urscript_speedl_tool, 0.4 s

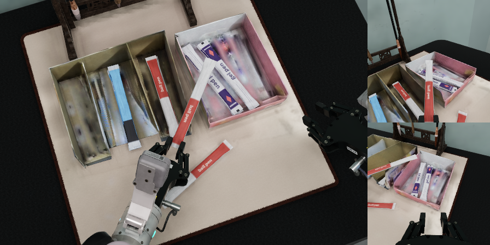R 230 878 317, -61 47 64, 72 -1 69, 28. L -15 907 270, 33 37 87, 93 2 -36, 17. Camera 1000, 0 95 33, 100 0 0

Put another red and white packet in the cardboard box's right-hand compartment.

speedl(in_tool([0.000, 0.000, 0.000, 0.00, 0.00, 0.00]), a=5) # right
rq_move(156) # right
speedl(in_tool([0.011, -0.002, 0.028, 0.64, 0.09, -0.24]), a=5) # left
rq_move(212) # left
